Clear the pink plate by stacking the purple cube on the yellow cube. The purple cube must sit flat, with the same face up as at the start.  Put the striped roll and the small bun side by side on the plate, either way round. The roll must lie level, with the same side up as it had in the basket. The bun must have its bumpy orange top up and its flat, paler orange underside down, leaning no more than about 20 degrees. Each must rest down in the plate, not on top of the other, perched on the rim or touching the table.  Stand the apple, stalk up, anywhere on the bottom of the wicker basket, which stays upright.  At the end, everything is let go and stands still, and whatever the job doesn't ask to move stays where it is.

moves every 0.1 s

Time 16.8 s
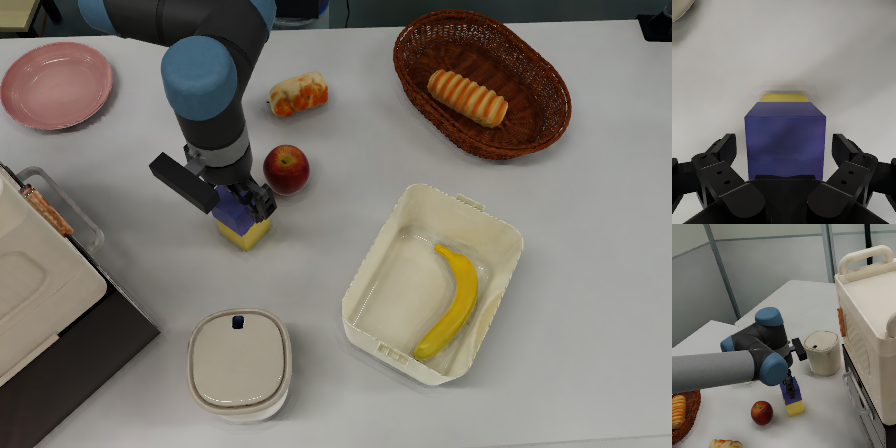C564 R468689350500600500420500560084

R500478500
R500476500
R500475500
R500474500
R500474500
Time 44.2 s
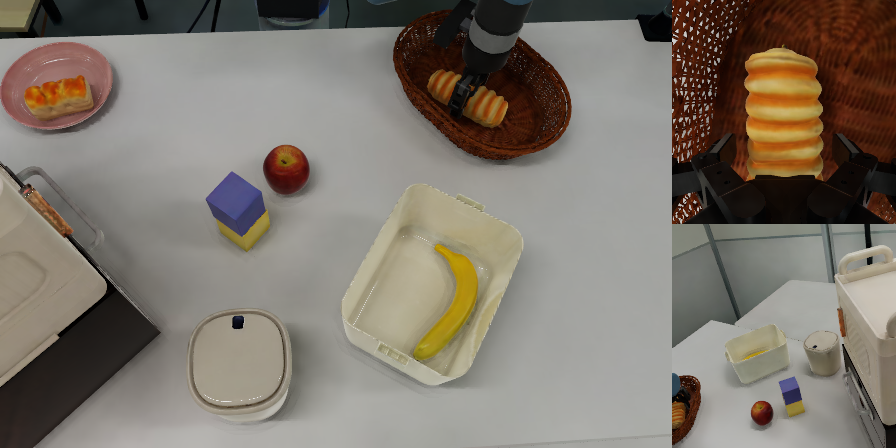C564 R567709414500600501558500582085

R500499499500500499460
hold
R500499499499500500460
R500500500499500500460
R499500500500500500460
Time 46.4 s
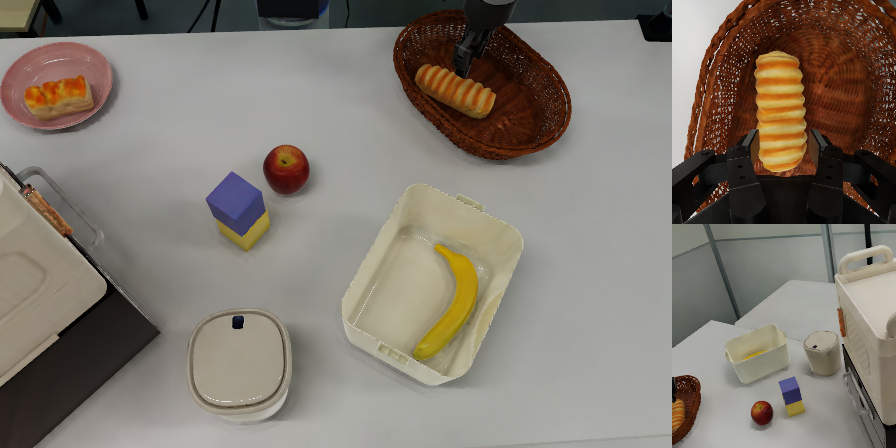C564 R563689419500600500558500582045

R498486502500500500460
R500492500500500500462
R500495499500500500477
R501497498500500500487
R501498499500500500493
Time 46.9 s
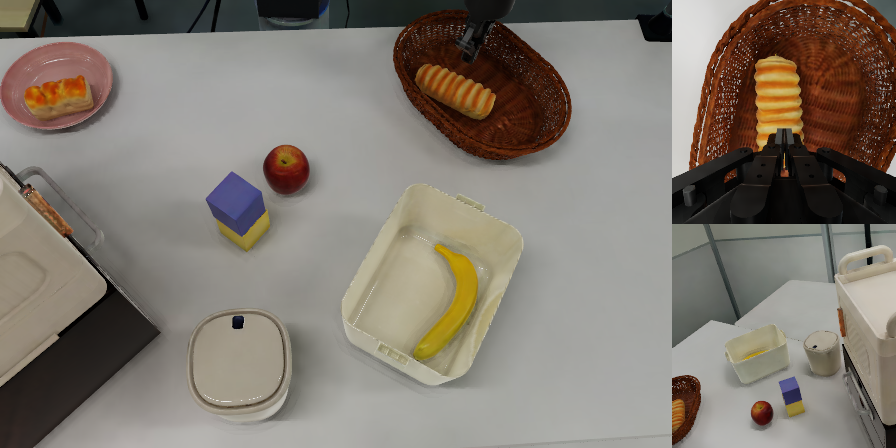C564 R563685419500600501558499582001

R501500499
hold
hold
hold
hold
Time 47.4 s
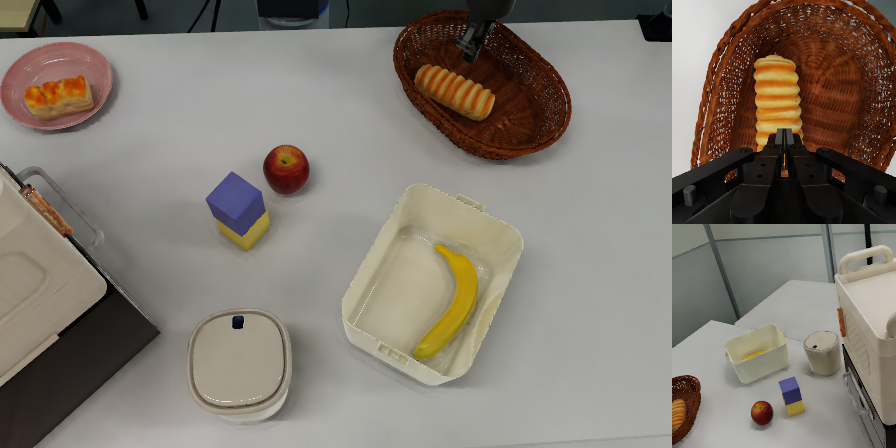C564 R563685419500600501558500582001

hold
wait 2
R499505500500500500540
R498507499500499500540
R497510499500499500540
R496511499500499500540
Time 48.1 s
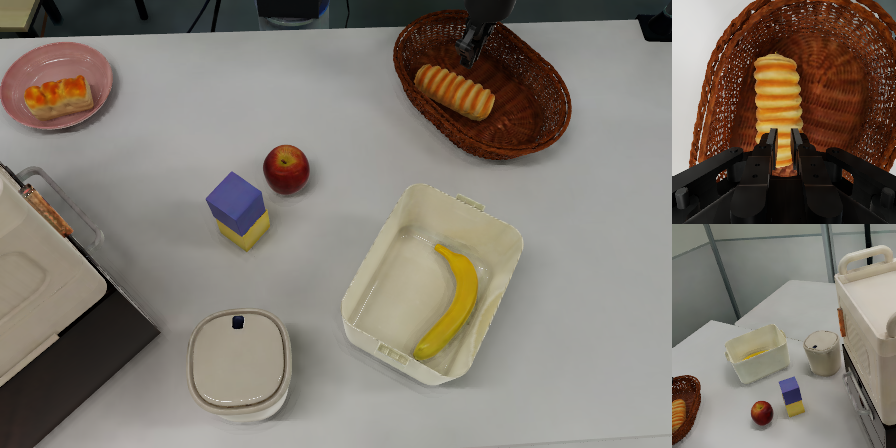C564 R563686419500600500557500582013

R496511498500499500540
R496510498500499500540
R496509498500499500540
R496509499500499500540
R496508499500499500534
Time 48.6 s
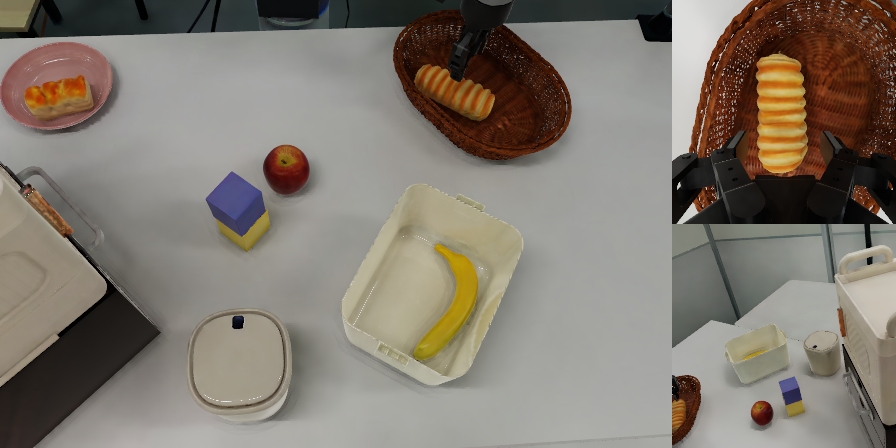C564 R562689418500600500556500583071

R496508499500499500520
R497507499500499500507
R497506499
R497506499
R497505500
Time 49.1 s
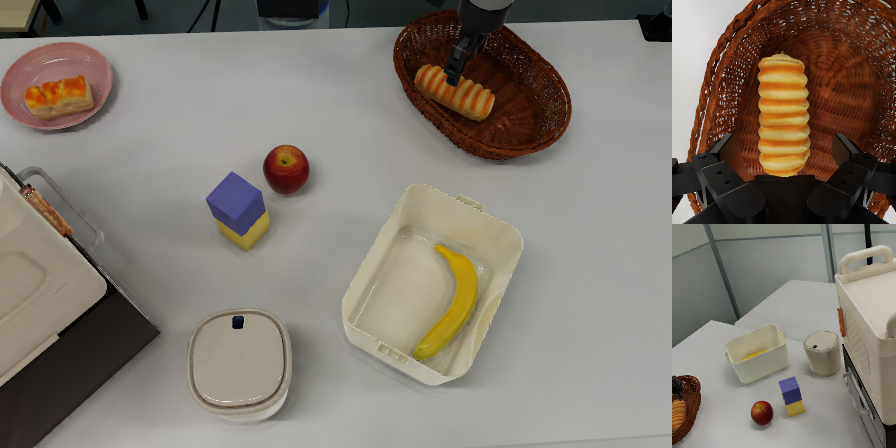C564 R562691418500600500556500583085

R497505500500499501500
R498505500
R498505500
R498505500
R498504500
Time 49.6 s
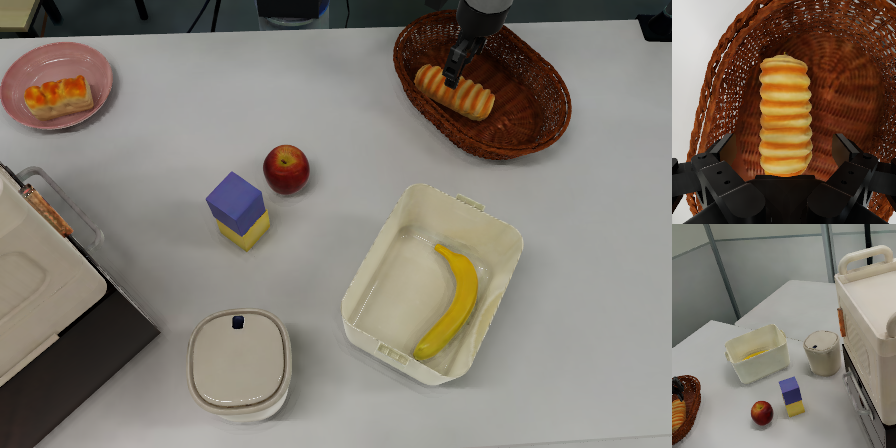C564 R561692417500600500555500583085

R498504500501499500500
R498504500
R498505500
R498504500
R498503500
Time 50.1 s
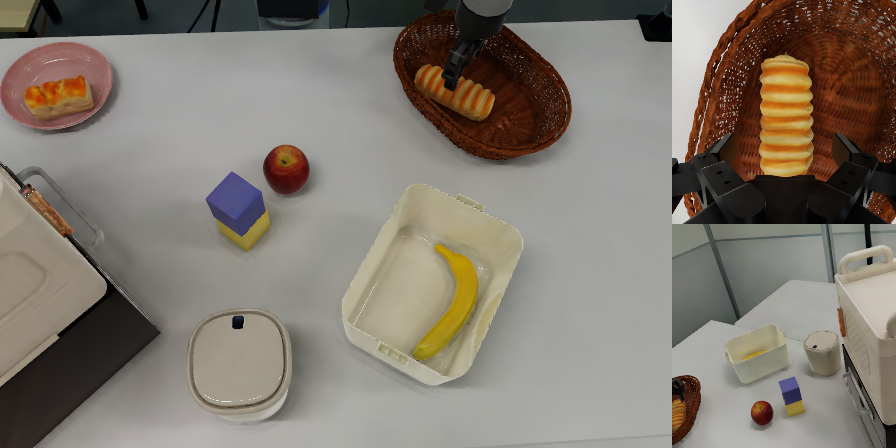C564 R561693417500600500555500584085

R498502500
hold
hold
hold
hold
R500506501500500500493
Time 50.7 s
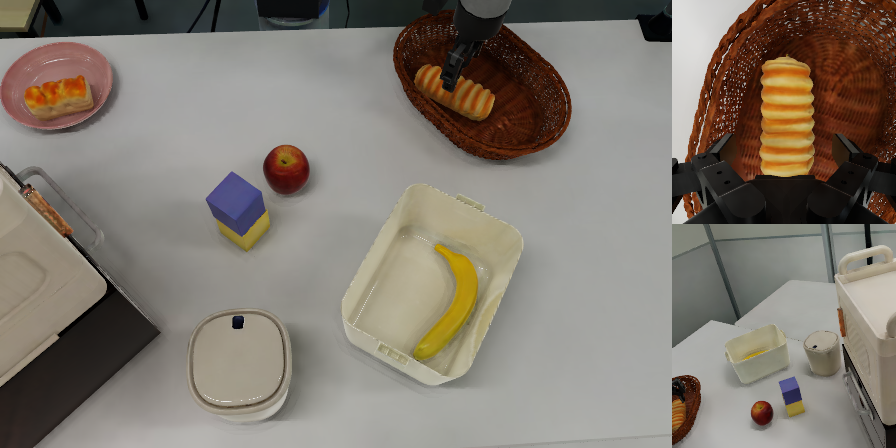C564 R560694417500600500554500584085

R501511501500500500493
R501515501500500500493
R501518501
R501518501
R502517501
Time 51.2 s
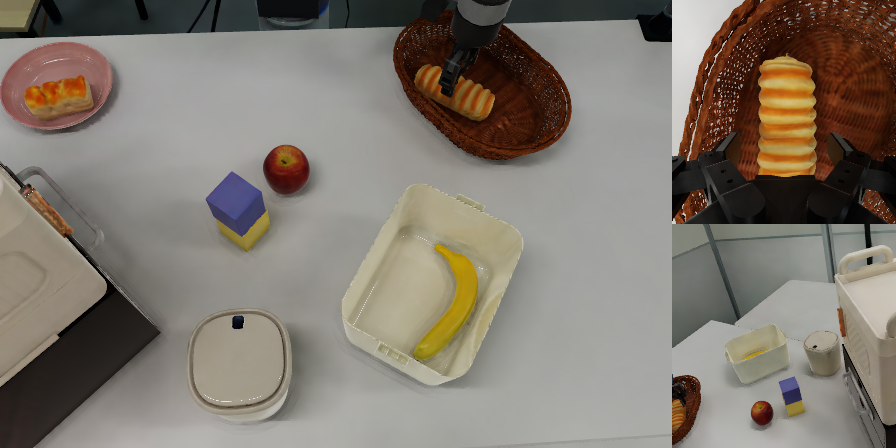C564 R560698417500600501554500584077

R502514501
R502513501
R502512501500501500500
R502511501
R501510501
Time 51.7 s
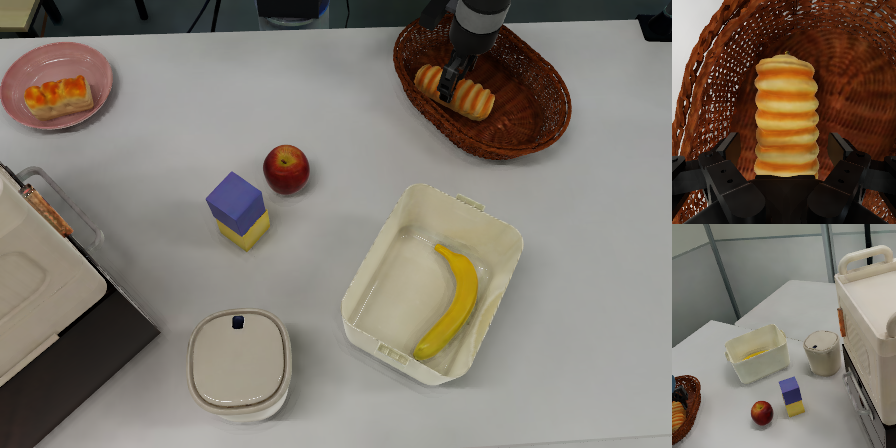C564 R560702417500600501555500584077

R501510501
R501509501
R501508501
R502507501
R502506501
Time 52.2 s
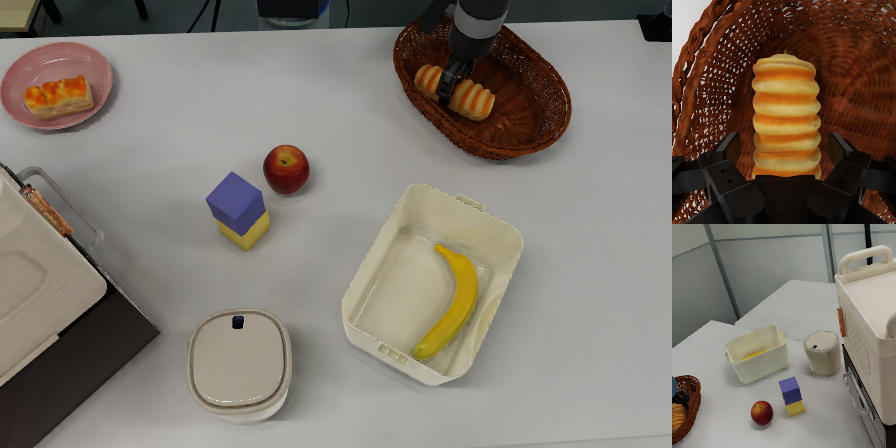C564 R560705418500600501555500583077

R502506501
R502505501
R501505500
R501504500
R501504500
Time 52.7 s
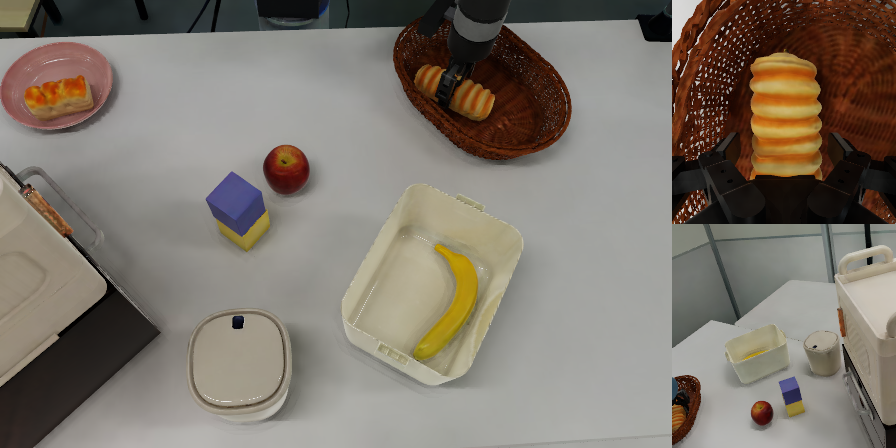C564 R561707418500600501555500583077

R501504501
R501504501
R501504501499501500500
R501504501
R501504500
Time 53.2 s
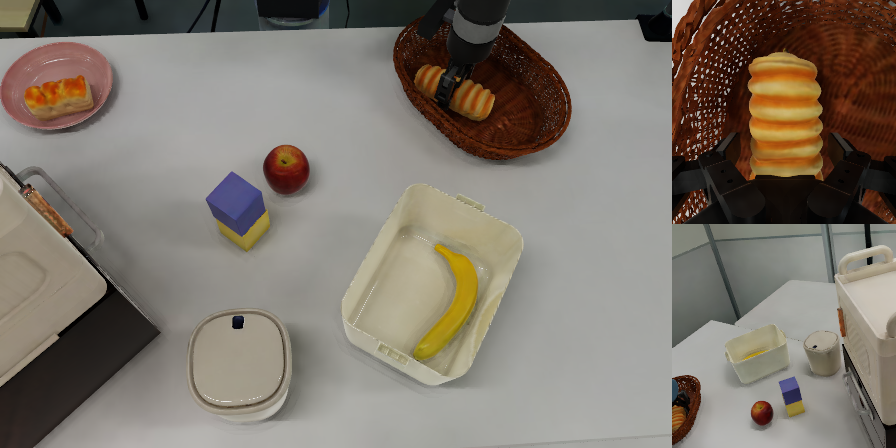C564 R561708418500600500555500583077

R501504500
R501503500
R501502500
hold
hold
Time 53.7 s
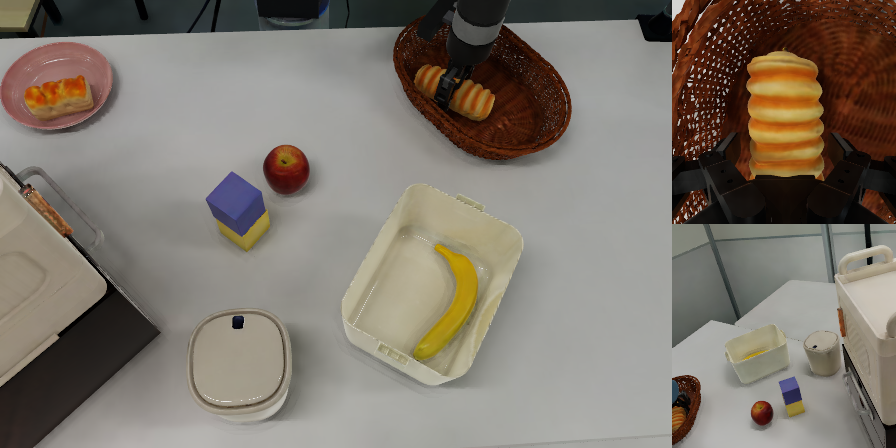C564 R561709418500600500556500583077

hold
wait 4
R500500500500500500460
R500500500500500500460
R500500500500500500460
hold
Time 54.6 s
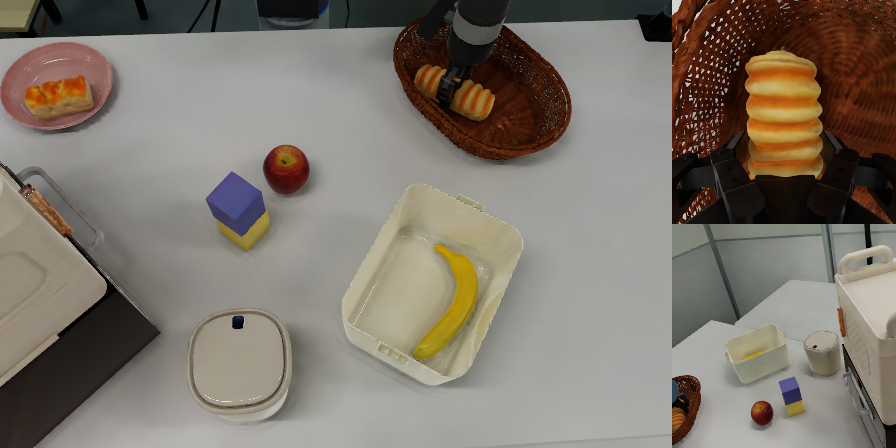C564 R561709418500600500556500583065

R500500500500500500460
R500500500500500500460
R500500500500500500460
R500500500500500500460
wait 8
R498485502
R494452507
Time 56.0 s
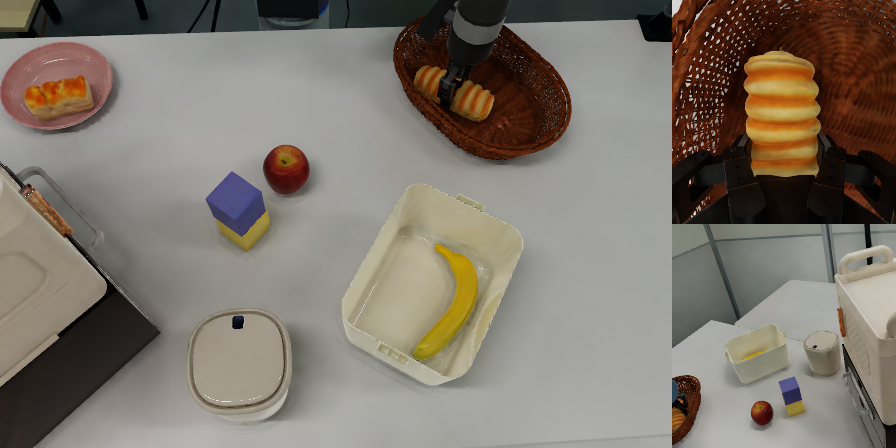C564 R561708418500600500556500583051

R488420515
R486411518
R488427515
R491450511
R495471506
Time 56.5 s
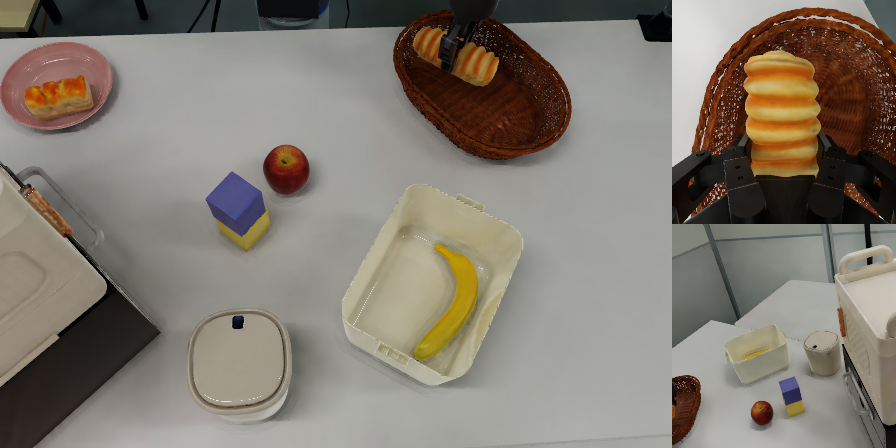C564 R558689422500600500556500583051

R497485502
R498491500
R499495499
R499496499
R500498499
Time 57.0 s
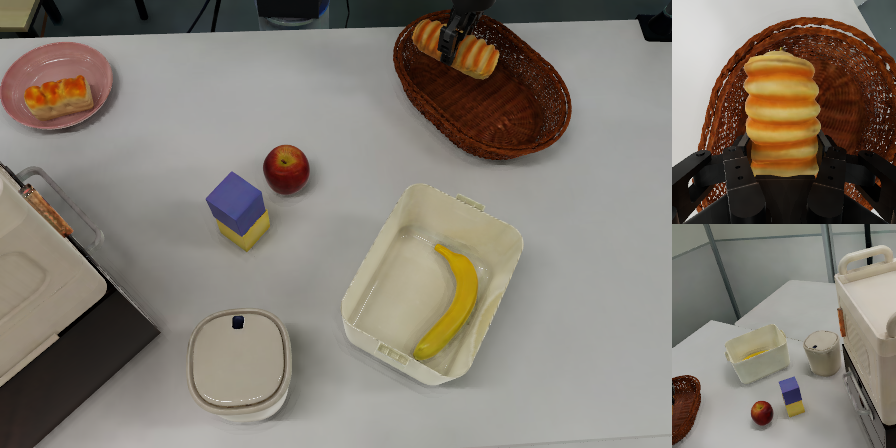C564 R557685423500600500556500583051

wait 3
R499501499
R496501495
R490501490500498500490
R483502484500497500490
R474502477501495500490
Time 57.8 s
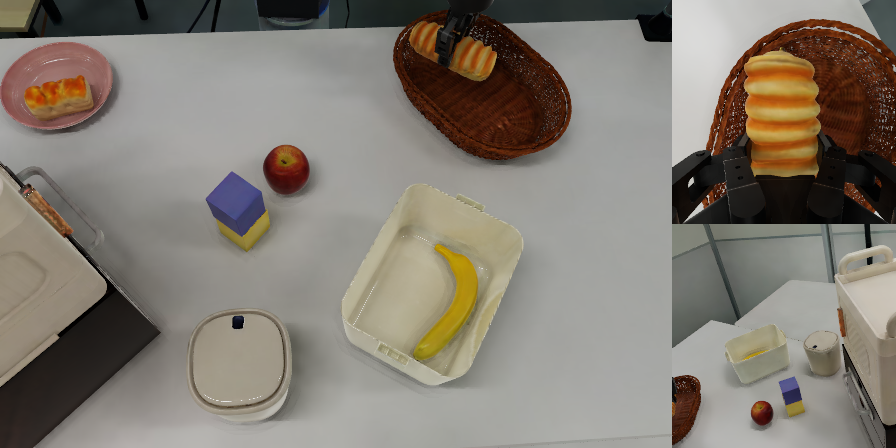C564 R555685421500600500555500584051

R465503471501493500490
R456504465501492500490
R447505461501490500490
R439505457501489500490
R430505455500488500490
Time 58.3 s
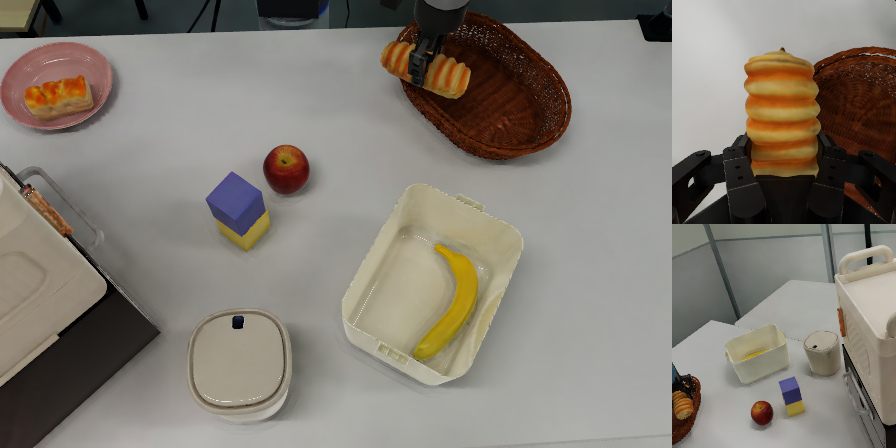C564 R541685410500600500547500588051

R421506454500487500490
R412506454500486500490
R404506456500485500490
R396506459501484500490
R389507463501483500490
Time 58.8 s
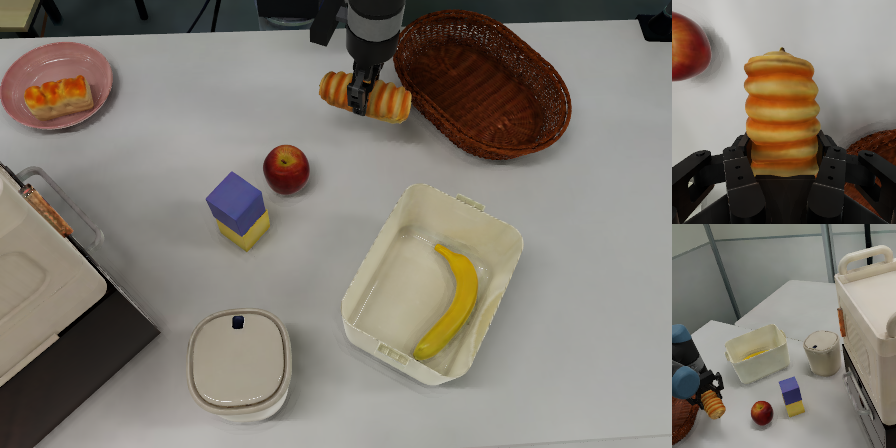C564 R518686398500600500535500594051

R383507468501483500490
R377507474501483500490
R373507481500482500490
R369508489500482500490
R400507494500486500490
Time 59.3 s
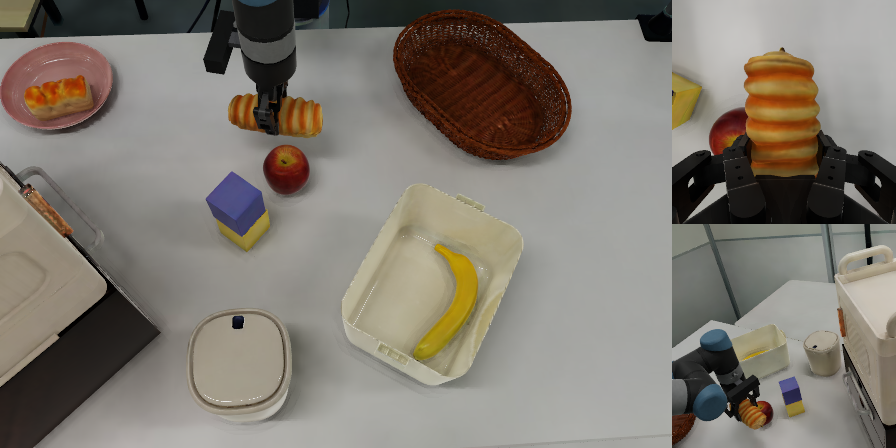C564 R478687389500600500516500599051

R398507501500486500490
R396507507500486500490
R387507513501485500490
R379507521501483500490
R377507528501483500490
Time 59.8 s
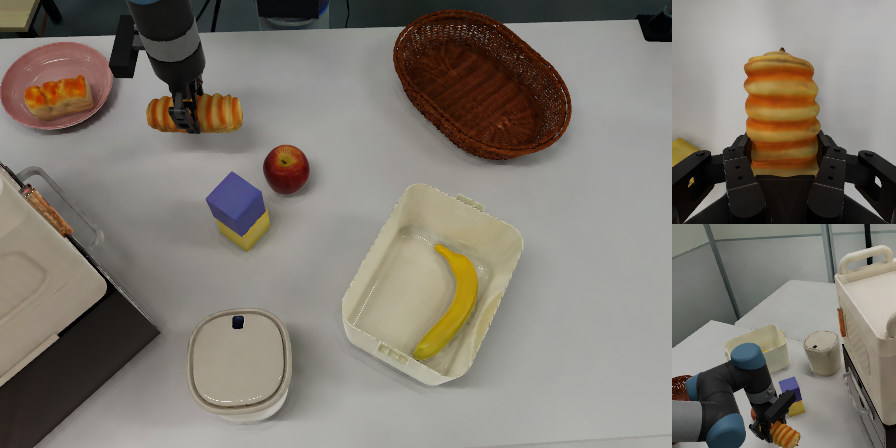C564 R445689391500600500500500600051

R378508535500483500490
R382508541500483499490
R388508546500484499490
R395508550500484499490
R402507553500485500490
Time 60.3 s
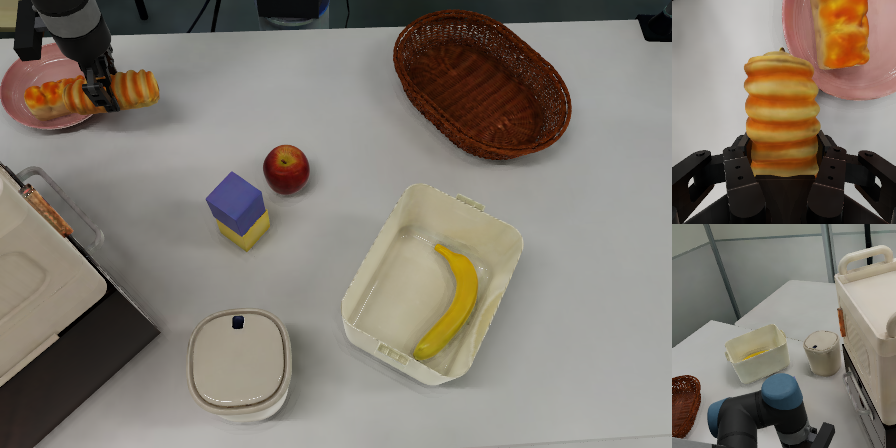C564 R410690403500600500483500598051

R410507554500486500490
R419507554500487500490
R428507552501489500490
R438506548501490500490
R447506544501491500490
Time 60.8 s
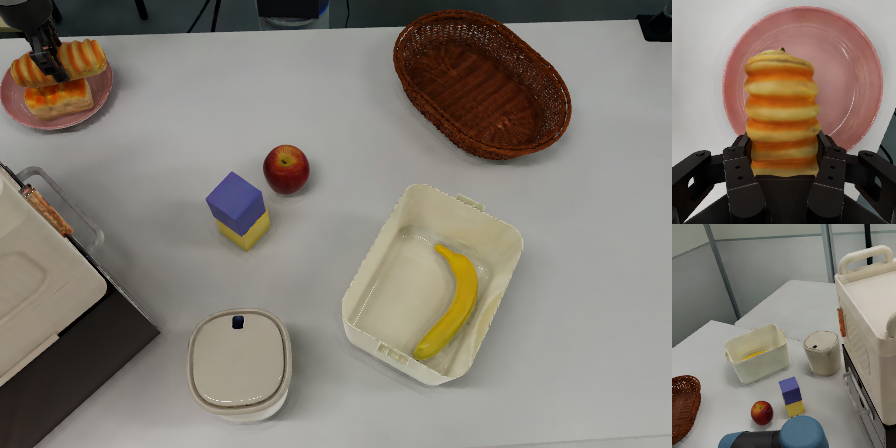C564 R388691417500600500471500596051

R457505538500493500490
R467505530500494499490
R477504522500496499490
R485504514
R492504508
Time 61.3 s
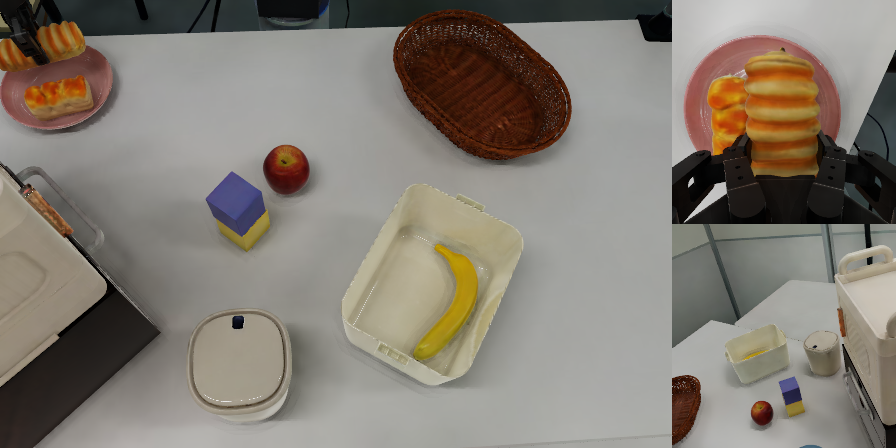C564 R376692427500600500465500593051

R496503504
R499503502
R500503501
R501503500
R501503500
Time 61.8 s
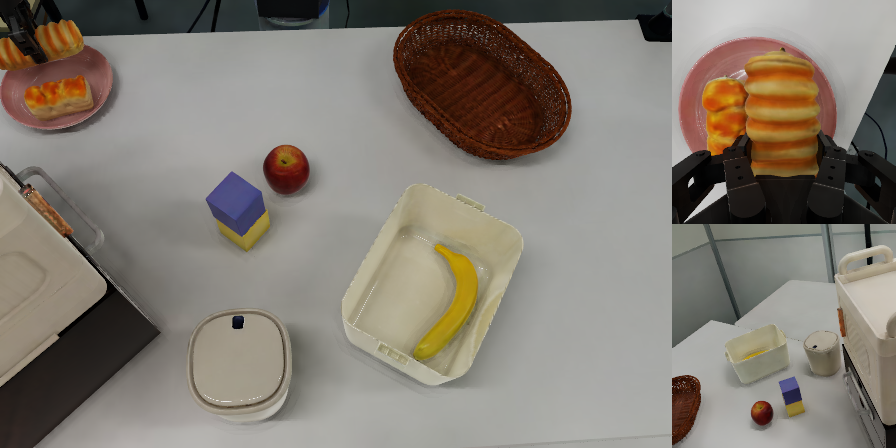C564 R375692428500600500464500593051

hold
hold
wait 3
R500505500
R500511500
R500516499
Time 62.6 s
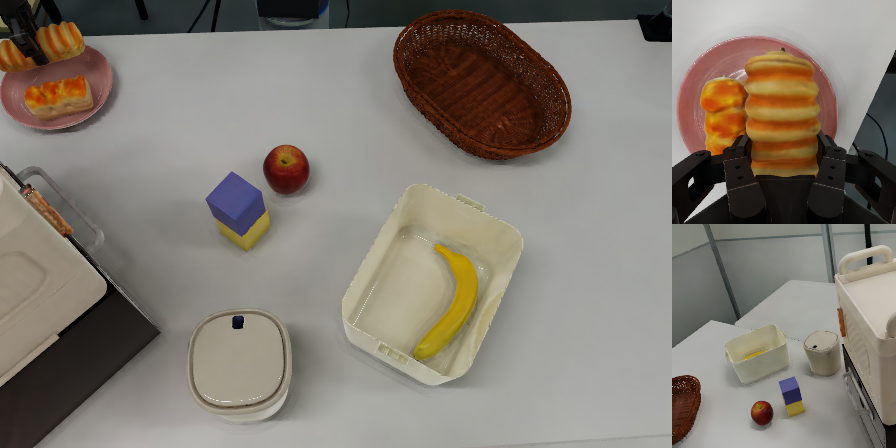C564 R375693428501600500464500593051

R500519500
R500519500
R501518500
R501516500
R501515500
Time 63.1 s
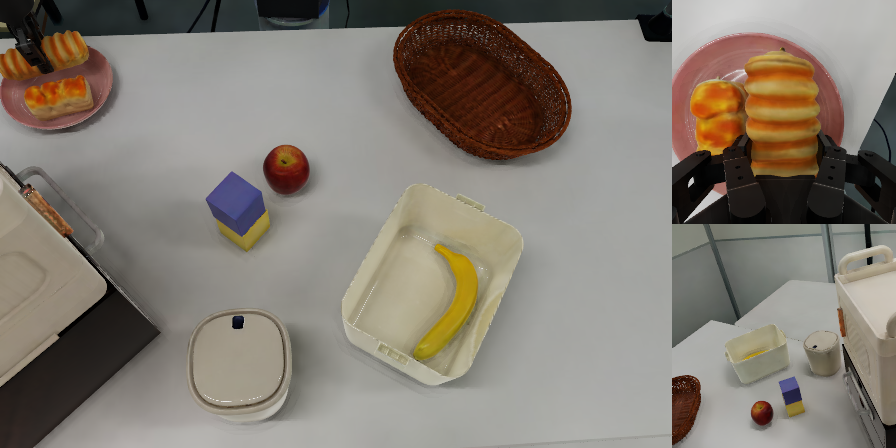C564 R375699427501600500464500593051

R501513500
R501513500
R501512500
R500511500
R500510500
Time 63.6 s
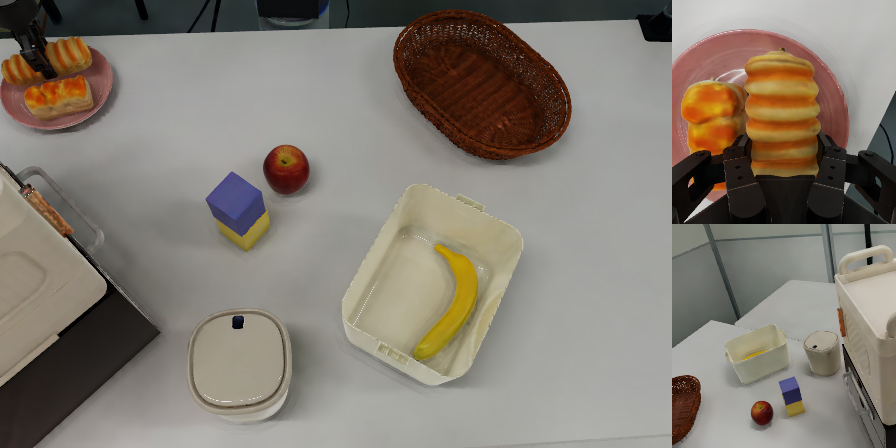C564 R375703427501600500464500593051

R501509500
R501508500
R501507500
R501507500
R501506500
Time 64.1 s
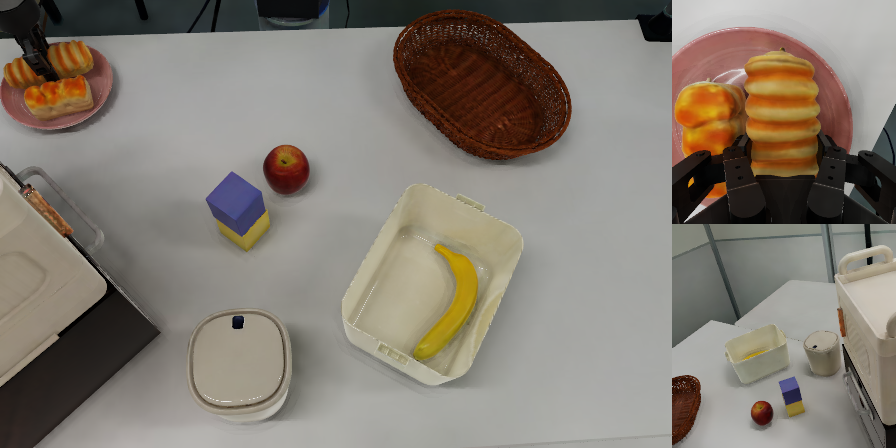C564 R375705427501600500464500593051

R501506500
R501506500
R501505500
R501505500
R501505500
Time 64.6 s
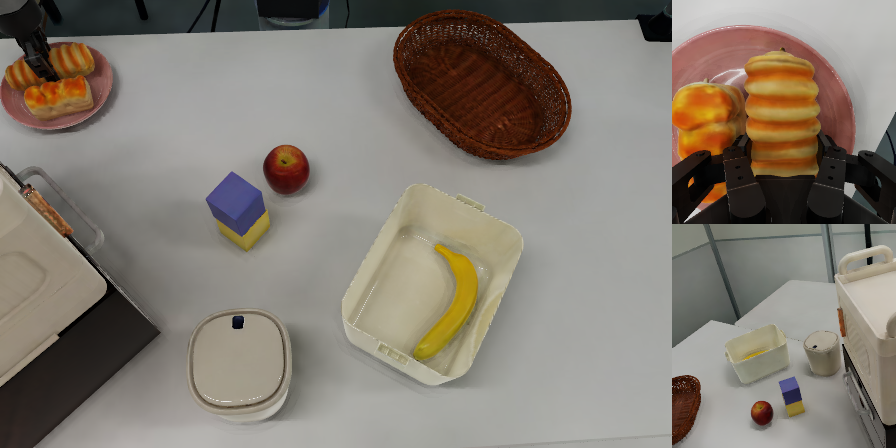C564 R375706427501600500464500593051

R501505500
R501505500
R501505500
R501505500
R501505500
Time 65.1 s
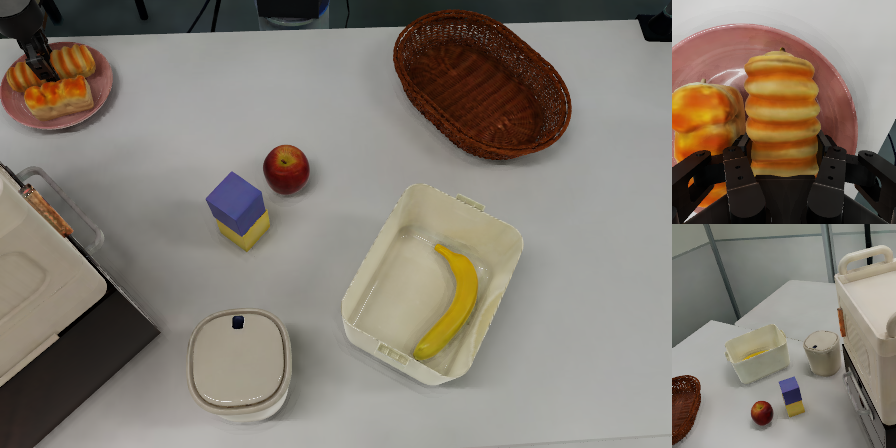C564 R375707427501600500464500593051

R501504500
R501503500
hold
hold
hold
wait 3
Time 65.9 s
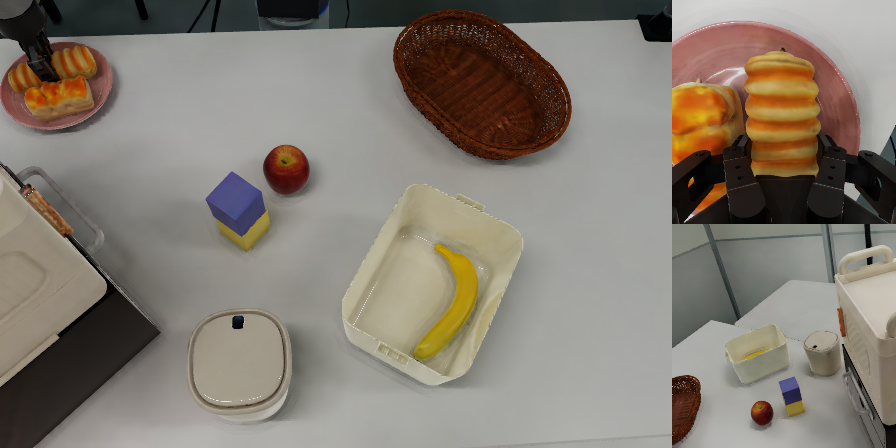C564 R375708427501600500464500593051

R500500500500500500514
R500499500500500500514
R500499500500500500514
R500499500500500500514
R500500500500500500512
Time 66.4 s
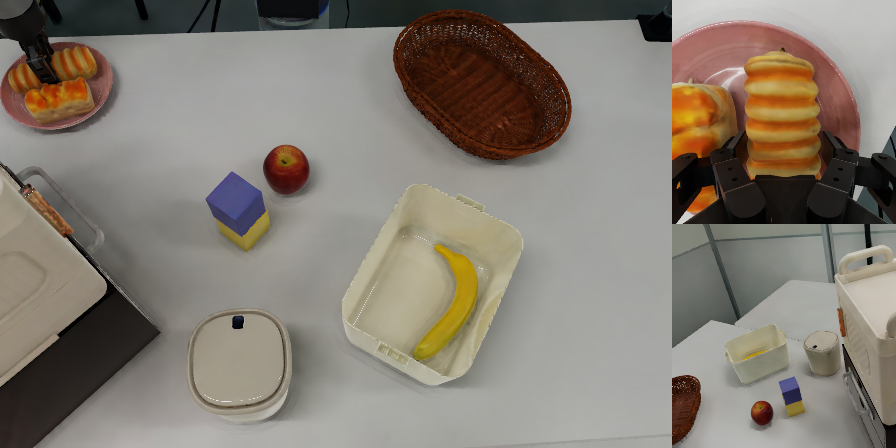C564 R376708427501600500464500593065

R500499500
R499499500
hold
R499499500
R499499499
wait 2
R499494500
R500488500
R500482500
R500478500
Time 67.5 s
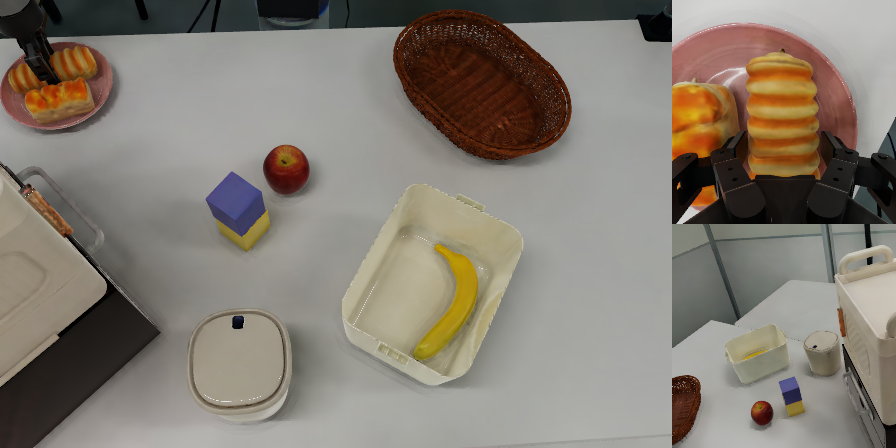C564 R375706427501600500464500593065

R500478500
R500477500
R500476500
R500475500
R500475500
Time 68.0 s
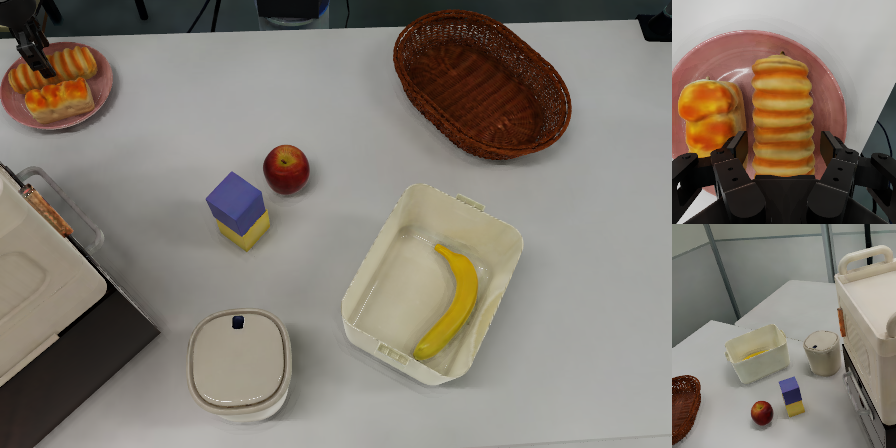C564 R376700427501600500464500593065

R500477500
R500482500
R500488500
R499493500
R499496500
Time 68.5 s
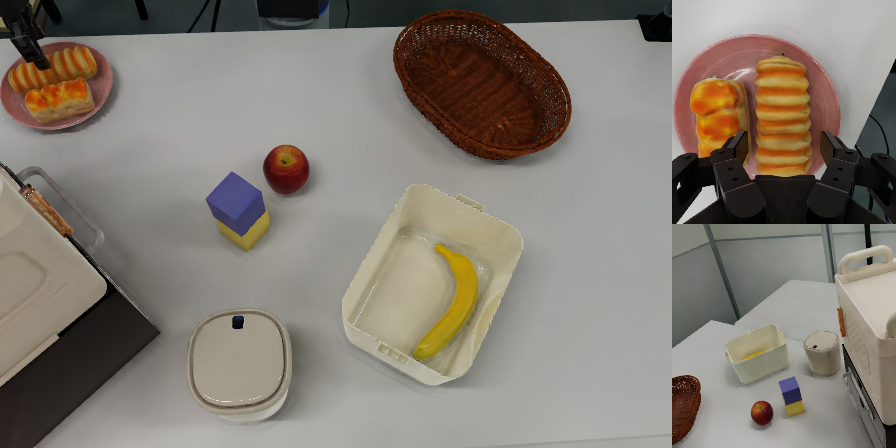C564 R376695427501600500464500593065

R499497500
R500498500
hold
hold
hold
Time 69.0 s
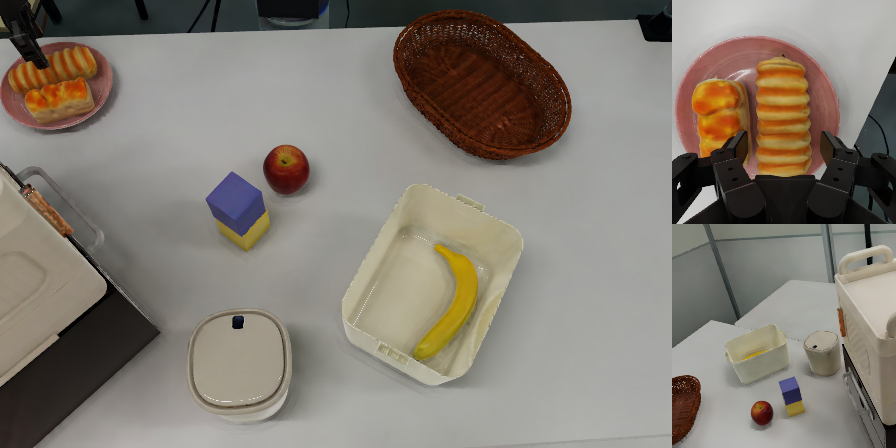C564 R375694427501600500464500593065

R505500493
R520499476
R544497450
R575495423
R608493400
